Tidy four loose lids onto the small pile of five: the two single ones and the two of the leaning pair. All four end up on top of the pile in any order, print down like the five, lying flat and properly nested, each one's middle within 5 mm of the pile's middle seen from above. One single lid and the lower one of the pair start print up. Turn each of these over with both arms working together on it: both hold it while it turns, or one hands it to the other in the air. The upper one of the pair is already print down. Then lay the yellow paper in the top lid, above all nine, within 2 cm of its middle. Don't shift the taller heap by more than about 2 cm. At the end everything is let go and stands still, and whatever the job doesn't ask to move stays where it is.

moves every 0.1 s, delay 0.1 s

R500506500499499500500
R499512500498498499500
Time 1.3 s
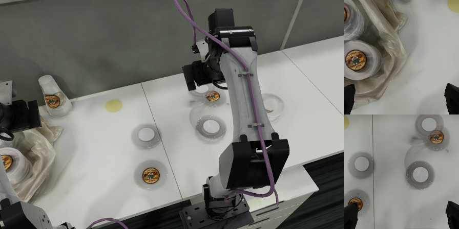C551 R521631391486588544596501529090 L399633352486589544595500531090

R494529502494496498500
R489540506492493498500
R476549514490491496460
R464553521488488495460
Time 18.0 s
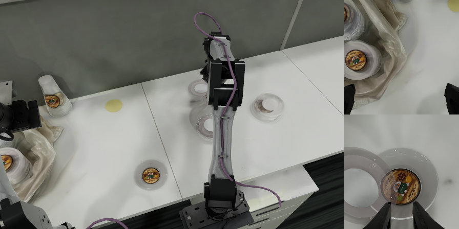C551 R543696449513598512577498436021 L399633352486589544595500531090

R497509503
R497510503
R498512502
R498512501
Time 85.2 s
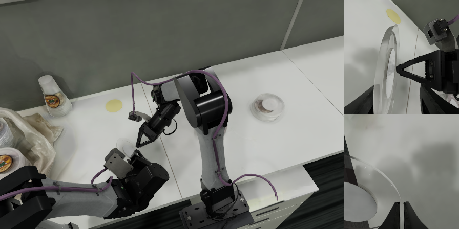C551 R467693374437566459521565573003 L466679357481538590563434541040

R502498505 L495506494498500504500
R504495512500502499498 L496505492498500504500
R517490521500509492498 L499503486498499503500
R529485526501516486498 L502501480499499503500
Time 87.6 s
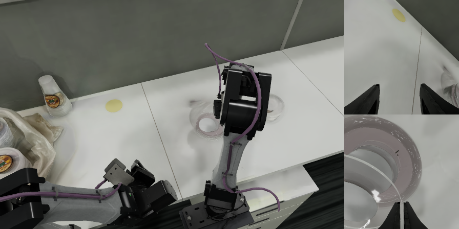C551 R545694397494600498600506494003 L467679348479539589565437543040

R505498500
R505498500
R504498500
R503498501
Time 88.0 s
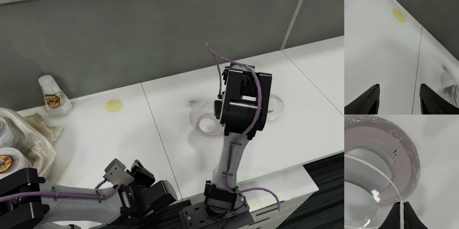C551 R546694397494600498600506493003 L467679348479539589565437543040

R502498501
R501498501
R501498501
hold
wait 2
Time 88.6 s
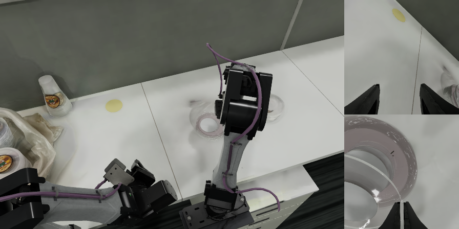C551 R547693398495600498600505493003 L467679348479539589565437543040

hold
R502500503
R504501506
R508505511496500500498
R510510513492500500498
R509514510492500501498
R506516503493500501498
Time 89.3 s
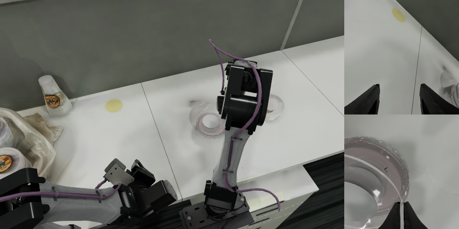C551 R550695404495600496600504493003 L467679348479539590565437543040

R502512495495500501498
R500510495497500501498
R499507496
R499506497
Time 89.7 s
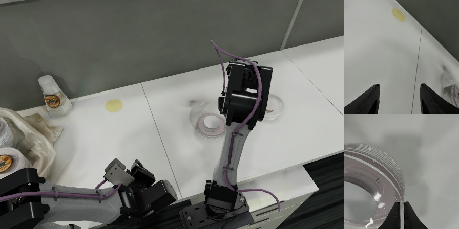C551 R551697404495600494600505493003 L467679348479539590565437543040

R498506497
R498506497
R498506497
R498506497
R498506497
R498505497
R499503497
R499502497
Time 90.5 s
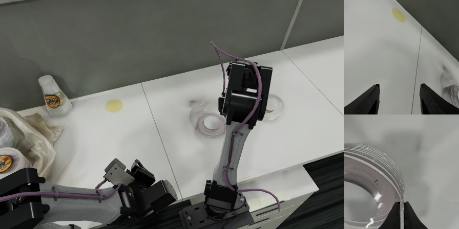C551 R551698404495600493600505493003 L467679348479539590565437543040

hold
hold
hold
R500499500500499499514
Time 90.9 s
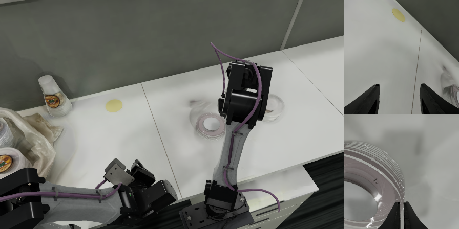C551 R551698403494600492600505492003 L467679348479539590565437543040

R500499500500499499514
R500499500500500500511
hold
hold
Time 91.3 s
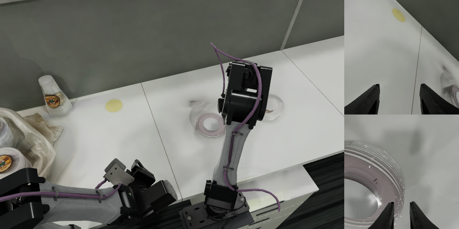C551 R551698403494600492600505493015 L467679348479539590565437543040

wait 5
R500493500
R500486501
R489472504502497499500
R480459510505494499500
R459459517510489499515
R441462523515484499515
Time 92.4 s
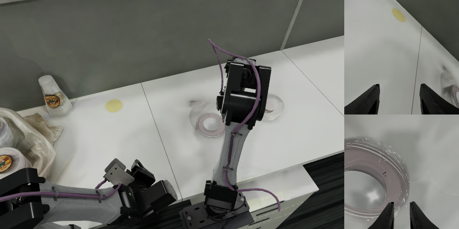C551 R546692405496600493600504498022 L467679348479539589565437543040

R430474525516482500508
R427484527517483501500
R427492529516485503500
R427495531516487505500
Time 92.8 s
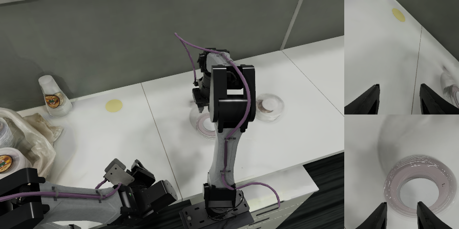C551 R523687410496600504597502522030 L467679348479539589565437543040

R426495534516488506500
R424497537516489507500
R422500540515489508500
R421502540514490509500
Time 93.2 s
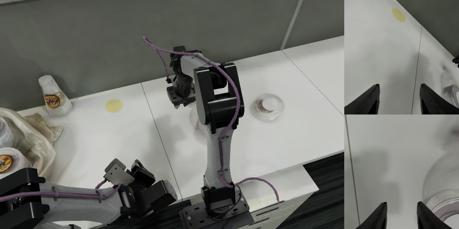C551 R499688417491598515592502539030 L467679348479539589565437543040

R420503539513490509500
R420503538512491509500
R419504538511491510500
R418506536510492510500
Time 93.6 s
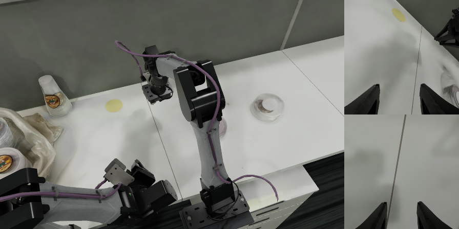C551 R475691426483596522586504551030 L467679348479539589565437543040

R423509534509493509500
R428511530508494509500
R440512525506496507500
R450512521505498506500
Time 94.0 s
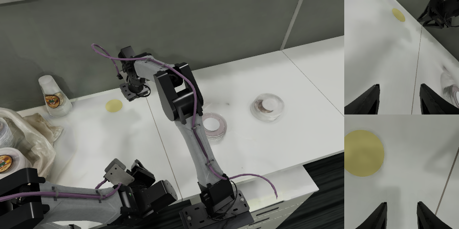C551 R453697434476594526581505559030 L467679348479539589565437543040

R465508516504499505500
R476506511502500504500
R486502507501501503500
R490499506501501503500
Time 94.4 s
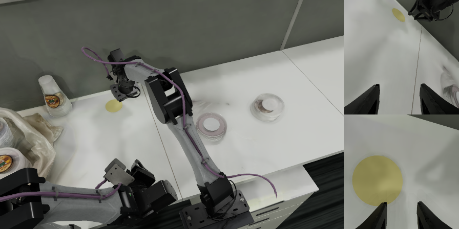C551 R446700438473593527580505560030 L467679348479539589565437543040

R492498504501501503500
R493499503501501503500
R492498504502501503500
R492498504502501503500
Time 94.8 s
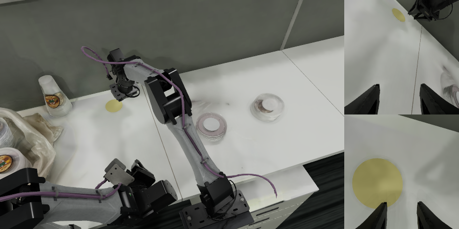C551 R446700438473593527580506559030 L467679348479539589565437543040

R493498504502500503500
R493499504
R495499503
R496500502
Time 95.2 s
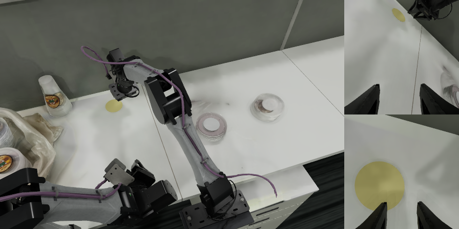C551 R444700438472592528580507559030 L467679348479539589565437543040

R498499501
hold
hold
hold
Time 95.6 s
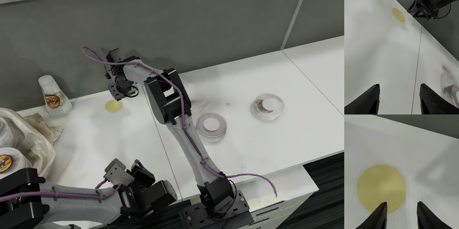C551 R444700439471591529580507559030 L467679348479539589565437543040

hold
R500503501
R499506502
R499508502
R499509502
R499508502
R499507502
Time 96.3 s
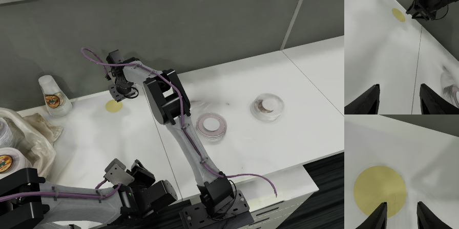C551 R443703439471592528580507559030 L467679348479539589565437543040

R499507503
R499507503
R499507502
R499507502
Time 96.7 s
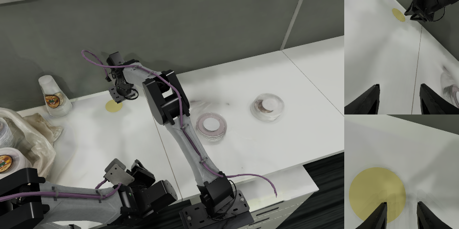C551 R443705440471592528580507559030 L467679348479539589565437543040

R499507501
R500508501
R500508500
R501509499
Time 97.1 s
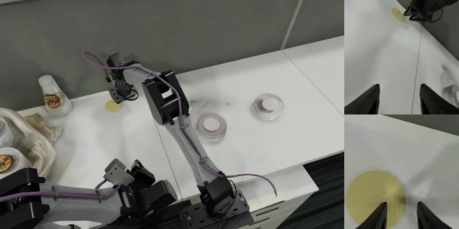C551 R442706440471591529580507559030 L467679348479539589565437543040

R502509498
R502509498
R502510497
R503512496
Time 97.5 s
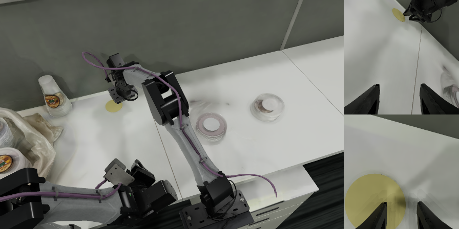C551 R442706441470590530580507559030 L467679348479539589565437543040

R504513495498500498500
R504513495498500498500
R504514495498500498500
R504514495498500498500
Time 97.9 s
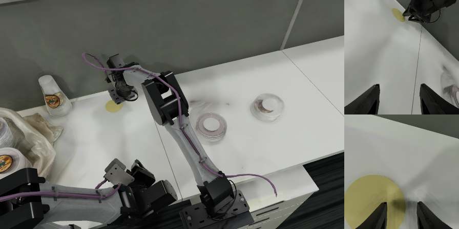C551 R442708441470590530580507559030 L467679348479539589565437543040

R504515495498500498500
R504515495498500498500
R504514495498500498500
R504515495498500498500
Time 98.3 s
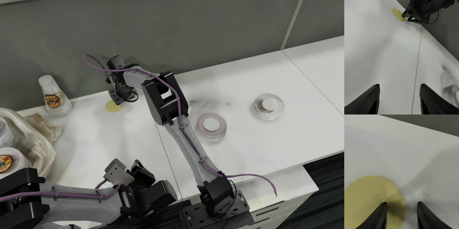C551 R442709441470590530580507559030 L467679348479539589565437543040

R500500500500500500500
R500500500
hold
hold
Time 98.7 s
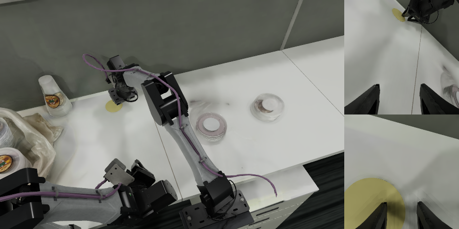C551 R441709442469590531580507560030 L467679348479539589565437543040

hold
R501501499499500500470
R501501498499500500470
R501501498499500499488
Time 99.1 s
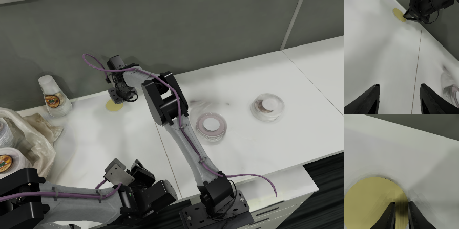C551 R441708442469590531580507560009 L467679348479539589565437543040

R502502499500500499492
R502502499500500499492
R501502499500500499492
R501501499
R502502499
R501501499
R501502499
R501501499
R501501499
R501501498
R501501498
hold
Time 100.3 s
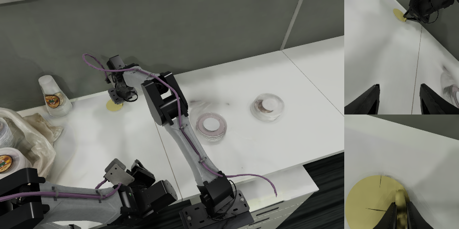C551 R441709442469590531580507560009 L467679348479539589565437543040

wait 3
R501494499
R501487499
R502467499
R503448498
R514428494500505500492
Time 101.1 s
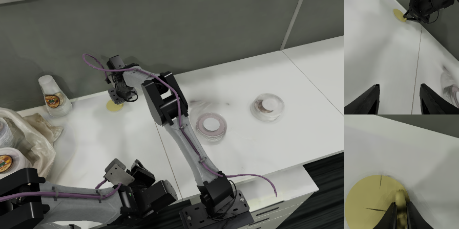C551 R442708440471592528580507559009 L467679348479539589565437543040

R523411494502509502492
R541412489504516503492
R556424484504522503492
R570449480503525502492
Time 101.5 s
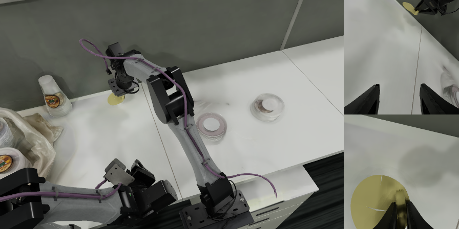C551 R451687433474592529585507552009 L467679348479539589565437543040

R574465485504527502492
R574474487505526502492
R570475488507525503492
R568473489508523504492
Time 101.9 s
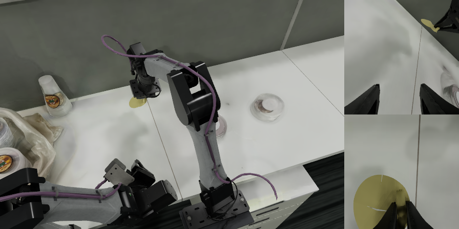C551 R476684422486594530596505529009 L467679348479539589565437543040

R568473489509521504492
R569476490509520503492
R570480488509519502492
R570484486508517502492
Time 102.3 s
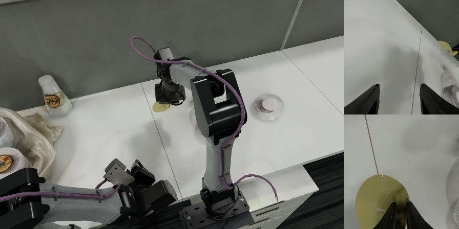C551 R500682414492594533600505508009 L467679348479539589565437543040

R571486485508515502492
R567487486507512501492
R561488487507509501492
R548490491507505501492
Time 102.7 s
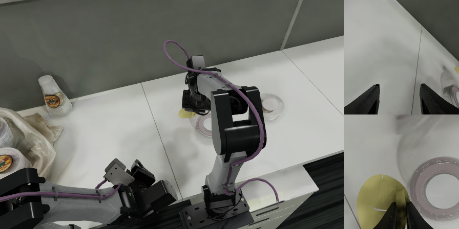C551 R524682405500594535599505489009 L467679348479539589565437543040

R539492493507502501492
R525492499507499501492
R516490504507498501492
R507488508507497501492
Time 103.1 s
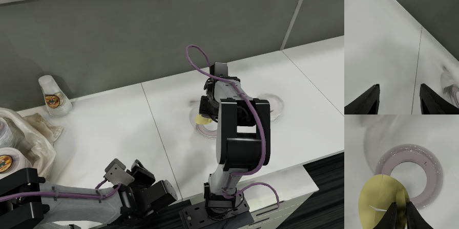C551 R535684400501594534599505484009 L467679348479539589565437543040

R503487510507497501492
R502487510507498501492
R502487510507499501492
R502487509507499501492
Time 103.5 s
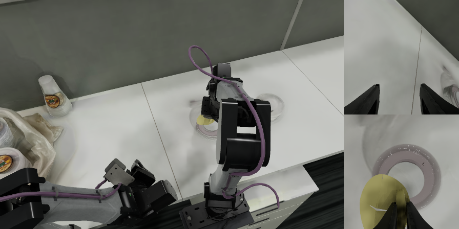C551 R535684400499594535599506487009 L467679348479539589565437543040

R502487509507499500492
R501488508506500500492
R501492506504500500492
R500496504
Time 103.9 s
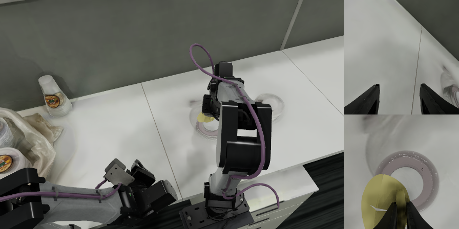C551 R535681402499592539599506487009 L467679348479539589565437543040

R500498503
R500498502
R500498502
R500498502
R500498501
R500498501
R500498501
R500498501
R500499501
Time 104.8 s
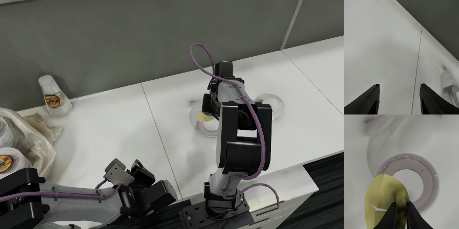C551 R535681403499591540599507487009 L467679348479539589565437543040

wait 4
R501505500
R501509501
R503520502
R505531502
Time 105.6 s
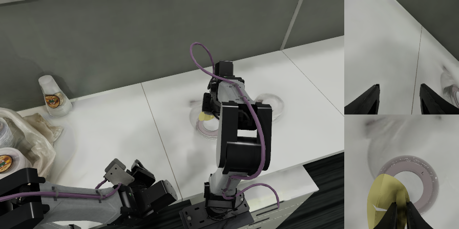C551 R535680404499591542599507488009 L467679348479539589565437543040

R510541499
R514544497
R515535499
R514528500
